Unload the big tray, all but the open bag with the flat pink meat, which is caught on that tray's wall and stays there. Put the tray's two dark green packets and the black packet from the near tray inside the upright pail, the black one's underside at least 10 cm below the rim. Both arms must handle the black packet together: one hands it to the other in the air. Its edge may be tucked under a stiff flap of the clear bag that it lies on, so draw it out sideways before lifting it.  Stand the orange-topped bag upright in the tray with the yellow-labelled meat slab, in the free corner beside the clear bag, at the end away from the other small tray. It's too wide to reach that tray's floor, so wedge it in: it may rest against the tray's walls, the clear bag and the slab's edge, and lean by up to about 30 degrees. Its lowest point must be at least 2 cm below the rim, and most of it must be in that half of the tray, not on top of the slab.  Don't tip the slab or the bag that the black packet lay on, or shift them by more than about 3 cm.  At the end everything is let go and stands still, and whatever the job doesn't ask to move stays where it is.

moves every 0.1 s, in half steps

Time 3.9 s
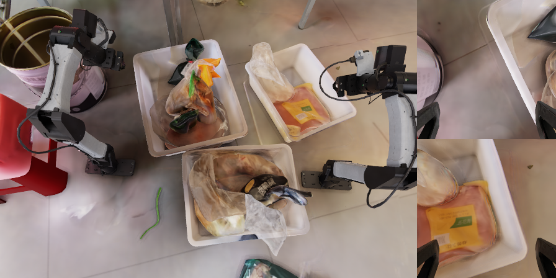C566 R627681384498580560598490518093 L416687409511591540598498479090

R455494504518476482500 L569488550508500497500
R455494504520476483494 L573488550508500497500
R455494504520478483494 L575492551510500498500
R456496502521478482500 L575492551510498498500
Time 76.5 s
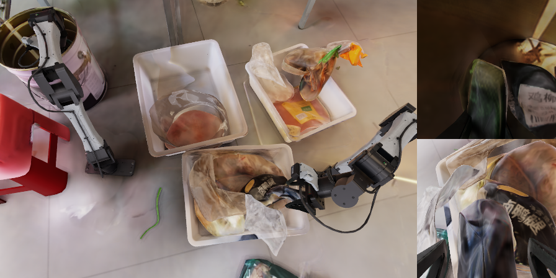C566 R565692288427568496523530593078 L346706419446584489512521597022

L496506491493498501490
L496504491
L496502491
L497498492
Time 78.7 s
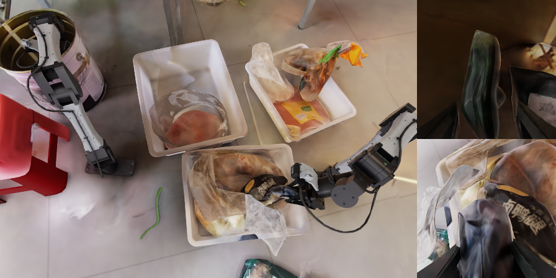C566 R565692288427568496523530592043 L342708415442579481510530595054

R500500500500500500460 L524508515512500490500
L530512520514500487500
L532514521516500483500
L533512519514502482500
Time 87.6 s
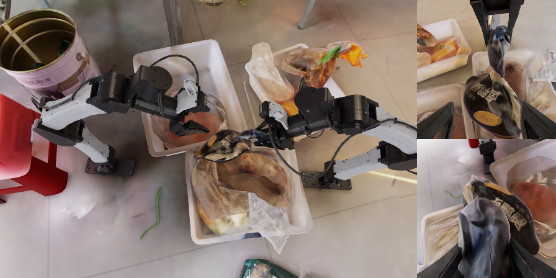C566 R538663323421561498511517598041 L505650330585552497497498400063

L533498481505514498500
L528500485504512497500
L524496488504510497500
L519498490503508499500
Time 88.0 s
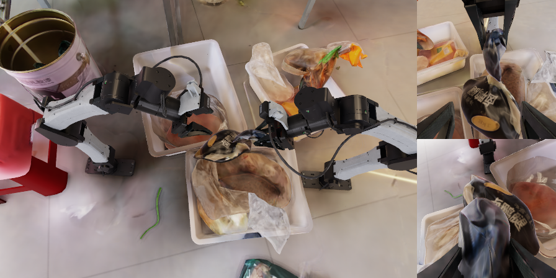C566 R538663323421561498511517598041 L507650329586551495495499400063

L518500491503508499500
L517500493503508499500
L517500493503508499500
L514500494503506499500
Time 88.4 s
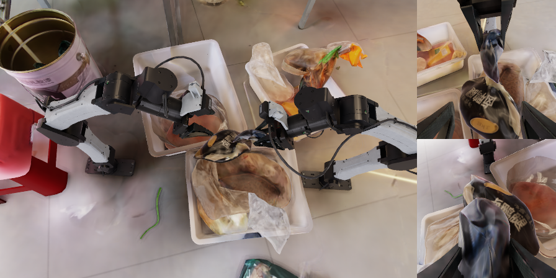C566 R538663323421561498511517598041 L508650328585552493492499400063

L511498497
L504496500
L500496500
hold
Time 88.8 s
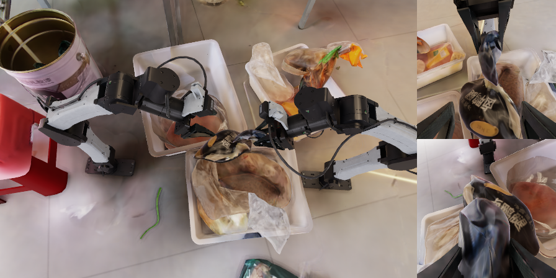C566 R538663323421561498511517598041 L509650327585551492491500400063

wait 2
L527512496495496506500
L554526492487492511500
L555534490486492513500
L558550492484490517500
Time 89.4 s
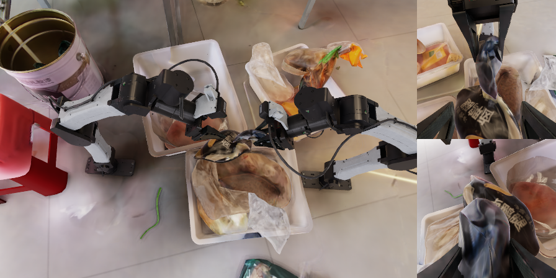C566 R538663323421561498511517598041 L516652326585553491491497400063

L554542492484488514500
L547530493485488510500
L539534494490490511500
L533532497494492508500
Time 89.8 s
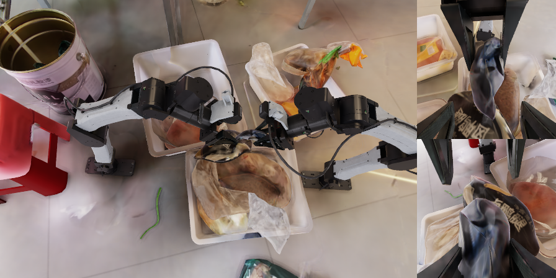C566 R538663323421561498511517598041 L525658324582557490494491401063

L530528500495494504500
L527524501496494503500
L524522501496494503500
L516522499497494505500
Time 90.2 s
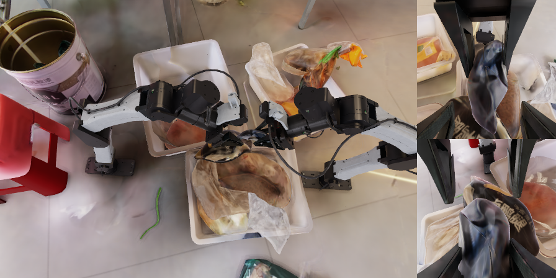C566 R538663323421561498511517598041 L529660324582557490494490401063

L516522499497494505500
L516518499498494504500
L517516502499494502500
L520516501497494501500
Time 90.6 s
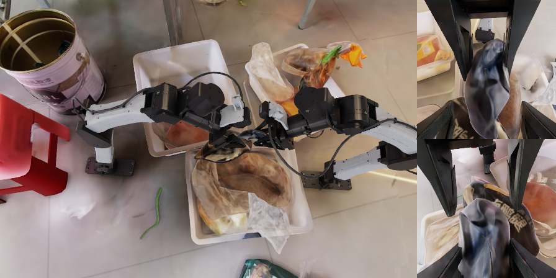C566 R538663323421561498511517598041 L531662324582557489494490401063

L517516502499494502500
L512518502498494504500
L508518502498494504500
L505514503498494504500
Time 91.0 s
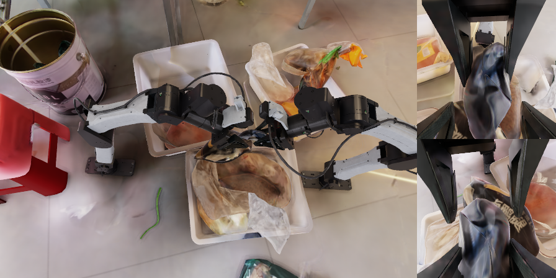C566 R538663323421561498511517598041 L532662323582556489494490401063

L504514502497494505500
L503516504499494506500
L503514504499496506500
L501510503
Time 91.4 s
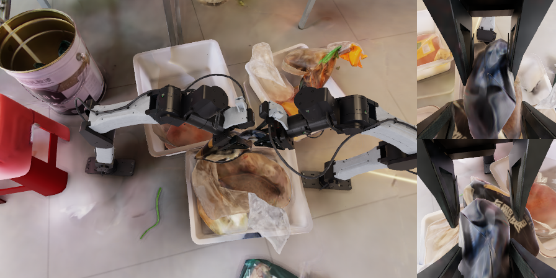C566 R538663323421561498511517598041 L533664324581558491496489401063

hold
L497494501
L498494499
hold
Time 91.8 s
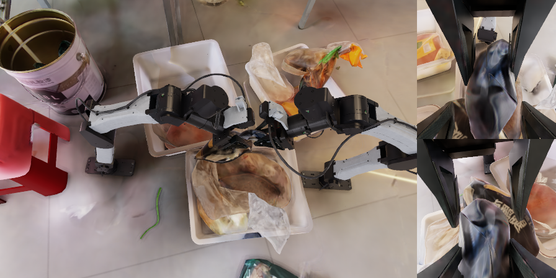C566 R538663323421561498511517598041 L533663324581558491497489401063

hold
L500504500
L500504500
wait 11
L500504500500500500460
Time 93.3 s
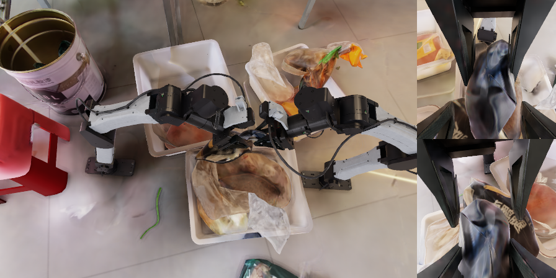C566 R538663323421561498511517598041 L533663324581558491497489401053

L500502500500500500460
L500504500500500500460
L499504502500500500469
L500504500500500500469
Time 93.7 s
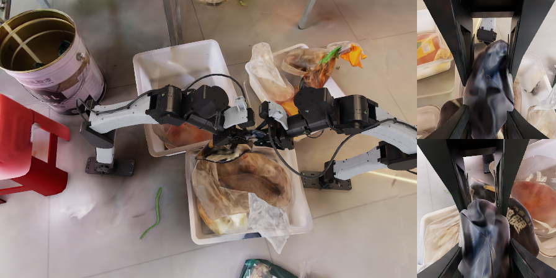C566 R538663323422562498511517598041 L533664324581558491497488401032

L497502501500500500469
hold
hold
hold
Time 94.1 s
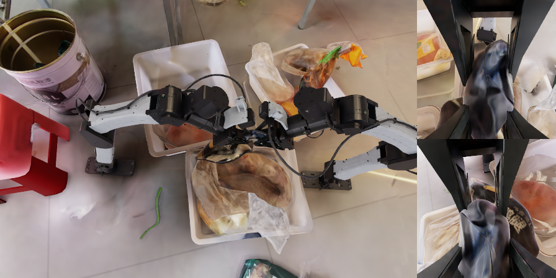C566 R538664323422562498511517598041 L533664324581558491497488401032

hold
R498498499501498503534
R498498499501498503534
R501500498500498500527
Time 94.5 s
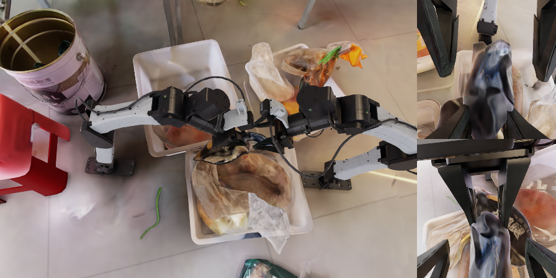C566 R537660323418557498510517598073 L532668324578562491497488401032

R509520500498500490500 L504474500500500491490
R504526500499500488500 L504466500501500489490
R501524503500500491500 L504466500501500489490
R498520504501502494500 L504468500500500491490
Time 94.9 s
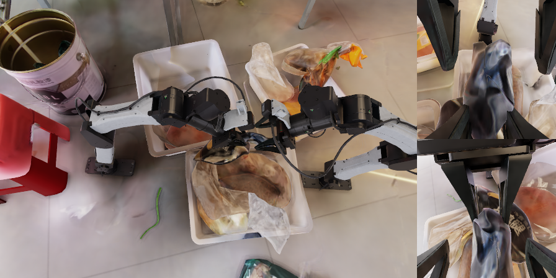C566 R538660322419559497510518598074 L532667324579561491497488401032

R498518504501502494500 L504472500500500491490
R498518504501502494500 L502482501501500494490
R498518504 L500496500
R496514503
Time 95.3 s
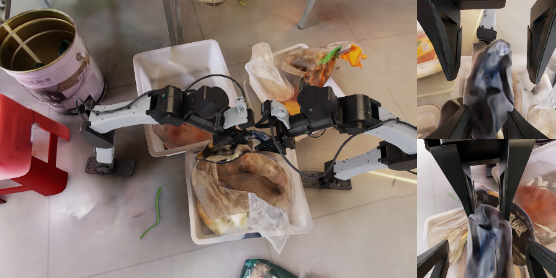C566 R538661322420559497510518598074 L533664324581558491497488401032

R498514504
R499512502
R499508502
hold
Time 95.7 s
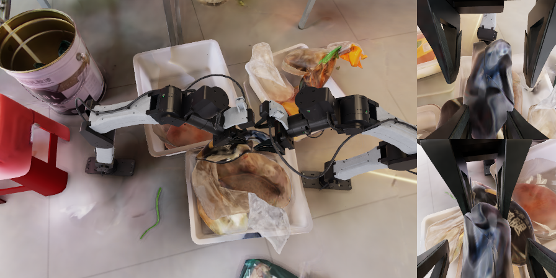C566 R538662323421561498511517598074 L533664324581558491497489401032

hold
hold
R513490500 L478484516503498499490
R527480501 L458470532505494498490
R537466499 L440456545506492497490
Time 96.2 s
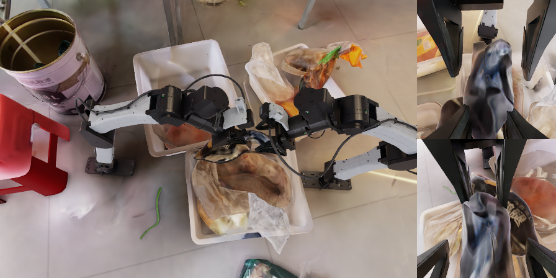C566 R540665323424565498512517598074 L531665325580560492497490401032

R543444500500498509500 L424440559507490495490
R549424501502498514500 L415432566508488493490
R555416495501496516500 L414440565508488493490
R543428487500494518500 L437458555507488495490
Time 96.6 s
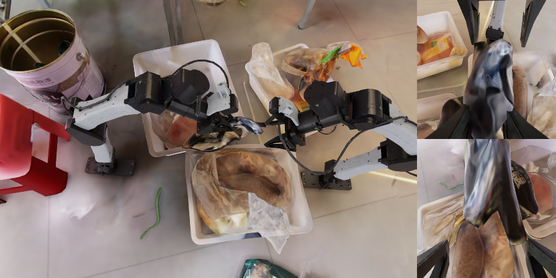C566 R547661325425566500514516598074 L521655332582557496500493400032

R540432501502498517500 L436470561508484497490
R545438521504506514500 L434482558507486504490
R548436537509512514500 L426486558507488504490
R536442526509508514500 L443488544505492503490
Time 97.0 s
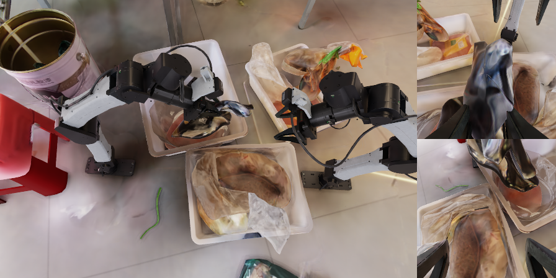C566 R553656329424565505519515597074 L512650341583556505508497400032

R531450532511510513500 L439482543504492500490
R528456546512514511500 L434486544505490503490
R530460559515520510500 L426484551506490501490
R523462542513514509500 L442484537504494500490
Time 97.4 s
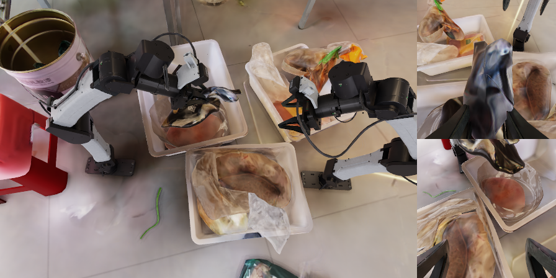C566 R556653337424564514527511596074 L503646349583555512515500401032

R520466540513512509500 L439484534504494500490
R519464546514516507500 L437490535504494502490
R519466555514518507500 L431486545504492500490
R513468541514514507500 L442484533504494500490
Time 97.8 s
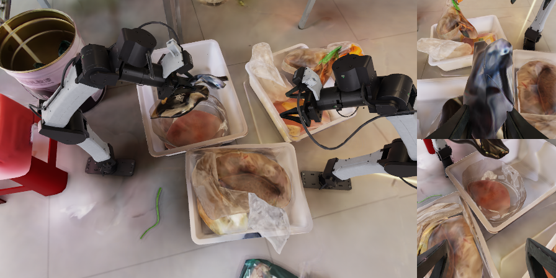C566 R559652344426563523535506593074 L493643356582554519521503402031

R512470538512512507500 L439484529505494498490
R511468540514512507500 L439482531505494498490
R511468549514516507500 L428478543506490497490
R506468535513512509500 L442484528505494498490
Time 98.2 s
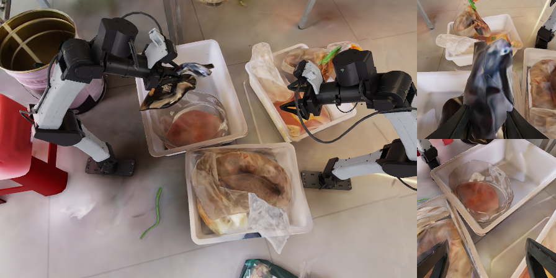C566 R560652351429563531541502591074 L484640363580553526528506404031

R506470519510506507500 L444478525506496497490
R504470509507502508500 L439478527506494497490
R504472505507502508500 L429474537509490496490
R504472502507502508500 L445476523507494495490
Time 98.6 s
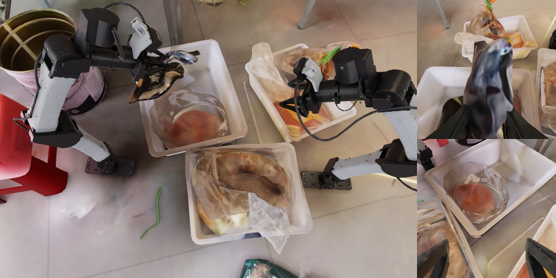C566 R560652352429562533543501590074 L474637371579551534535509407031

R504472500505502507500 L442474519509496496490
R504472500504500509500 L441478523506494497490
R503480499503500506500 L430478534509490496490
R500494500 L451480520509496496490
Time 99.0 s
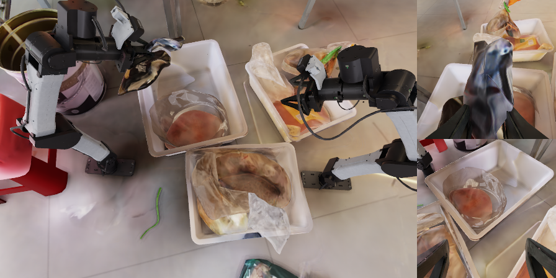C566 R561649353428560535544500590074 L464633377576548544543512411031

R501494498 L449480516509496496490
R501496498 L445478519508494497490
R501496498 L432478530511490497490
L456482520508496497490
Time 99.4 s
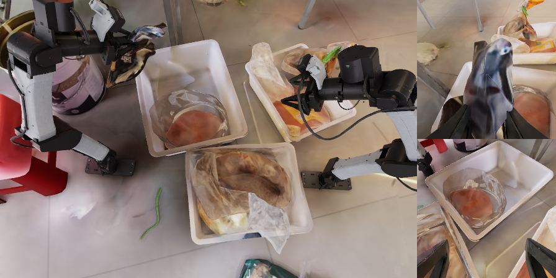C566 R561649353428559535544500590074 L452629383572544553552516416031

L459486522508496497490
L455484526508496497490
L442486537508490497490
L461490527505496498490
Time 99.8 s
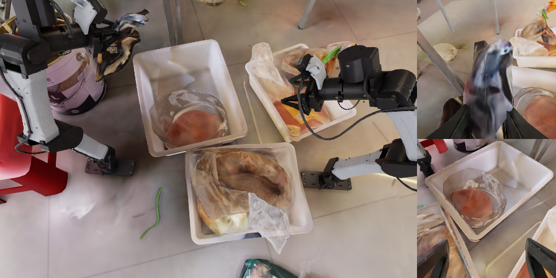C566 R561649353428559535544500590074 L442625388567539563561520423031

L463494528505498498490
L457494534505496498490
L444490543507492499490
L464492531505498498490
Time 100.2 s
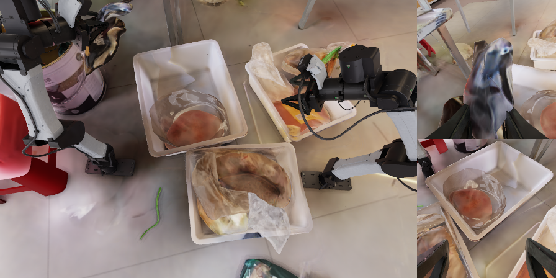C566 R561648353427559535544500590074 L432623394560536571568524431031

L464494531505498498490
L456494533507498499490
L439488543510492498490
L457494534507498499490
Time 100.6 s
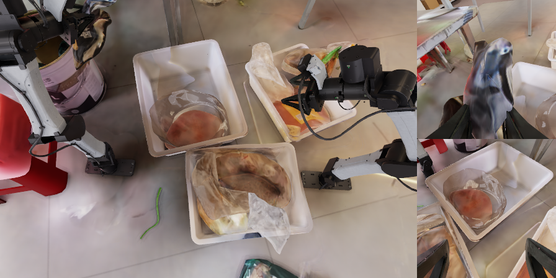C566 R561648353427559535544500590074 L422621399554533578574527438031

L459496535508500502490
L452494536510500503490
L435492543513498505490
L455496535510502503490
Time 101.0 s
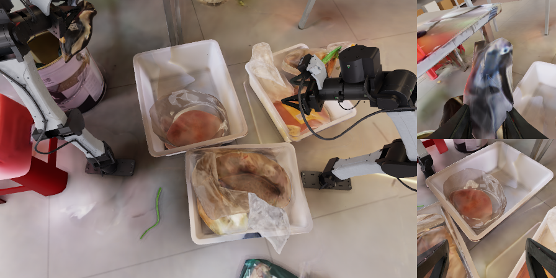C566 R561648353427559535544500590074 L412620405547530583577531445031

L456504533508504506490
L450508535507504508490
L434508540510502512490
L451510533507504508490
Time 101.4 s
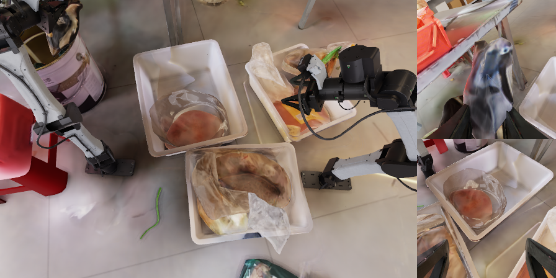C566 R561648353427559535544500590074 L401620410542529586578537450031

L454524532503506508490
L453532529501506507490
L440546536498506508490
L453546534495506504490
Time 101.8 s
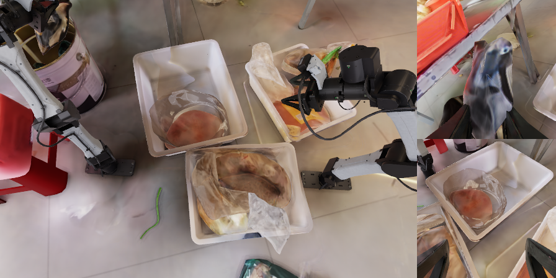C566 R561648353427559535544500590074 L393623414538530588577542453031

L453552534491504500490
L449558532488502498490
L438568535487500495490
L452562531487502495490
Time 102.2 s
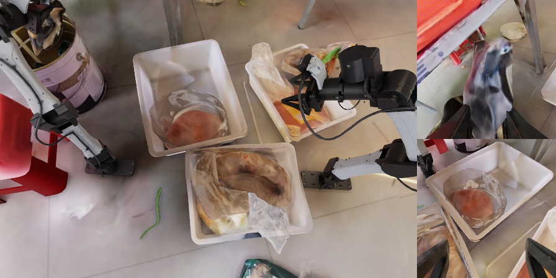C566 R561648353427559535544500590074 L385630417534534588578541453031

L449562532485496490490
L444560529485490485490
L434564531484484483490
L425566531482476475490
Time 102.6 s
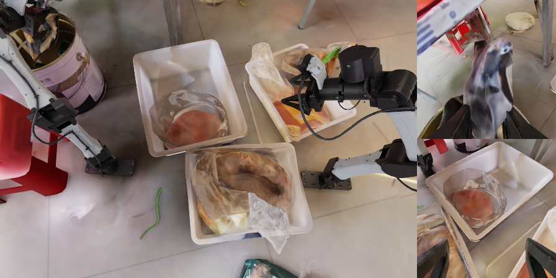C566 R561648353427559535544500590074 L376637422529538588582537457031

L422562532481470467490
L441550523485476469490
L441552523485472465490
L436556527484468462490
